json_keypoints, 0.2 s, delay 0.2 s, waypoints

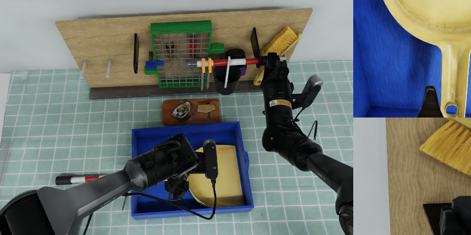R 471 -221 238, 99 -5 -9, -9 0 -100, 24. L 230 21 116, 15 6 -99, -99 -2 -16, 56. Camera 12 -9 858, 45 3 -89, 0 -100 -4
{"right": {"points": [351.5, -215.6, 249.8, 472.9, -221.0, 260.3, 468.7, -221.2, 216.6]}, "left": {"points": [211.8, 13.1, 234.1, 193.0, 19.9, 109.8, 267.6, 21.1, 121.6]}}

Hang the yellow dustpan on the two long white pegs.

{"right": {"points": [351.4, -215.3, 249.6, 471.7, -221.0, 248.8, 469.7, -221.1, 228.1]}, "left": {"points": [214.5, 17.5, 229.5, 194.9, 24.2, 105.4, 269.9, 26.4, 116.9]}}
